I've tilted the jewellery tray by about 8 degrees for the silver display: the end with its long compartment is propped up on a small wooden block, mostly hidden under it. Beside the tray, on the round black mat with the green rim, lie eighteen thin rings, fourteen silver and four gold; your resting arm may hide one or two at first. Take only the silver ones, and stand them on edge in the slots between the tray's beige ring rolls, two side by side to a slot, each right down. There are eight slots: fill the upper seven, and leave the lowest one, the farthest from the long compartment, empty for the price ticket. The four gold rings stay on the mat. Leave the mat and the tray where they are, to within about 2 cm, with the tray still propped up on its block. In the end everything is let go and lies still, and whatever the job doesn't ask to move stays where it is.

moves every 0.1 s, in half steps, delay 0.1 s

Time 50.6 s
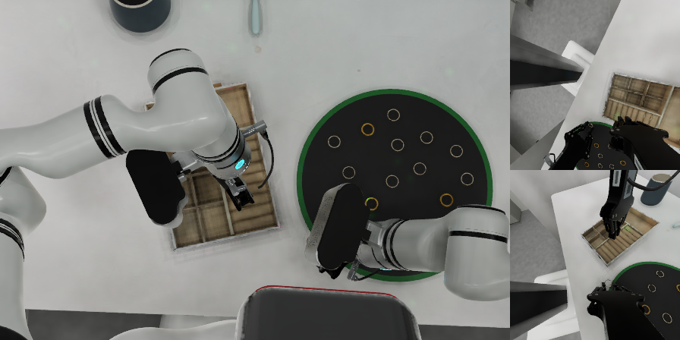C579 R518759276459591511540507591018e603668259 L494749292524596486455523586011e432674282

R477494484514504523500 L524504444477476484500e485534459
R477496484513504521500 L524504442477476485500e489536453
R479496487513504521500 L523506448475476486500
R479496491515504521500 L523508456475476486500
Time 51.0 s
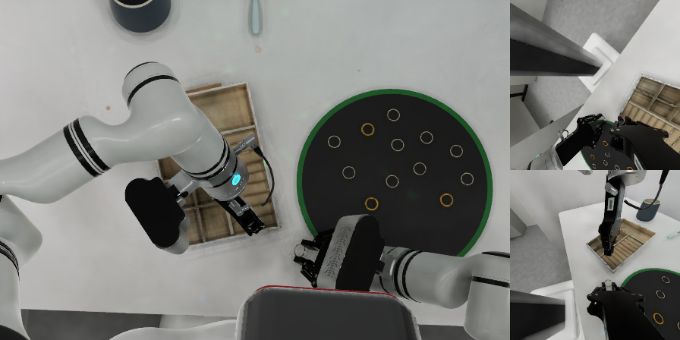C579 R513758273446581521541504591018e608672244 L498749281537590476445542572011e429680275

R485498491513504519500 L520510467477474487500
R487498491511504515500 L518508471477474487500
R488496495509502509500 L515506477477472487500
R486496495507502508500 L513506483479472487500
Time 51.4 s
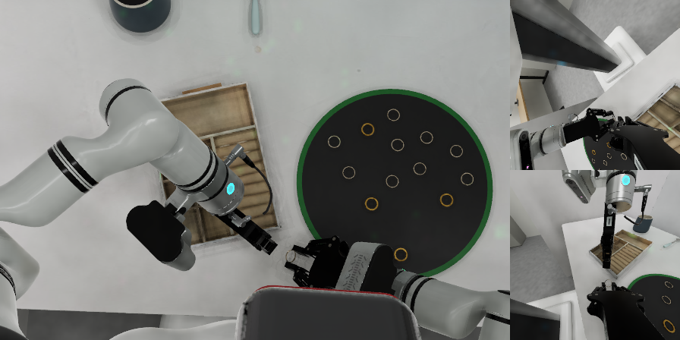C579 R510757272437572529543501590018e609675231 L502751275550581470438558553011e427685267

R486494499 L511508487481476489500
R488496499 L511508489483478491500
R490494503 L508504495492488495500
R494496502 L506504496496494496500
